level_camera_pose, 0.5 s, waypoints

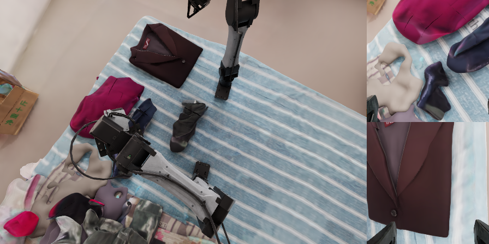R 45 706 700, -49 86 -18, 46 42 78, 69. L -234 605 75, -52 82 23, 83 41 38, 97. Camera 1073, 0 98 21, 100 0 0
R511676425451586482546542578069 L441651269448582523583541538097

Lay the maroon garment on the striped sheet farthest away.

R511676425451586482546543578070 L443650269447581526583542537097
